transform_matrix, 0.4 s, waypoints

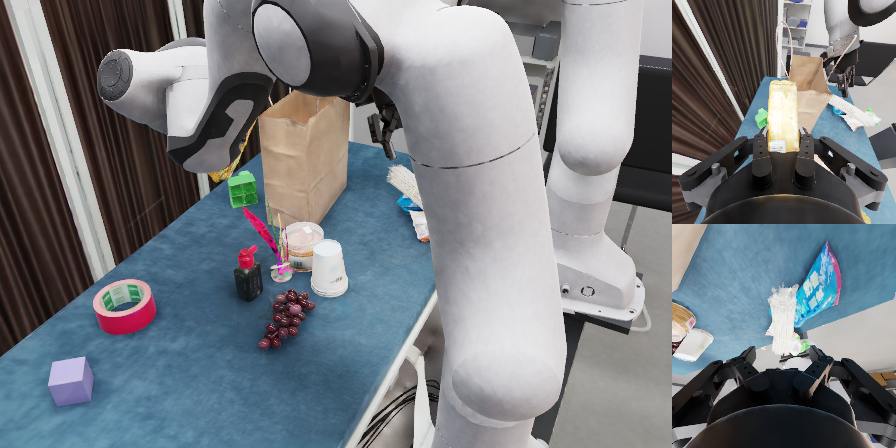R 363 -351 148, -51 27 -82, -46 -89 0, 85. L 597 -40 268, 11 -77 -63, -98 -18 5, 40. Camera -86 735 764, 42 -71 -57, -87 -49 -2
right matrix: 0.728 -0.463 -0.506 0.363 -0.377 -0.887 0.268 -0.351 -0.572 -0.005 -0.820 0.148; gripper: 0.085
left matrix: 0.154 -0.982 0.113 0.597 -0.614 -0.185 -0.768 -0.040 0.774 0.049 -0.631 0.268; gripper: 0.040

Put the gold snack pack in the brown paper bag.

right matrix: 0.728 -0.462 -0.506 0.363 -0.377 -0.887 0.268 -0.350 -0.572 -0.004 -0.820 0.148
left matrix: 0.030 -0.999 0.012 0.562 -0.344 -0.022 -0.939 -0.185 0.938 0.024 -0.344 0.362
